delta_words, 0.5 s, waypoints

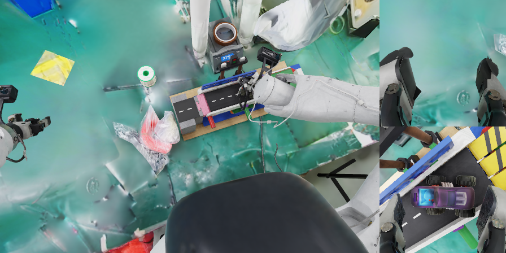R 217 891 355, -6 87 48, 92 23 -30, 88. L -457 760 187, -3 87 50, 100 -1 8, 66. Camera 1044, 0 98 22, 100 0 0

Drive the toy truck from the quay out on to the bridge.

R right 1 down 9 away 6 close 1 L right 0 close 1
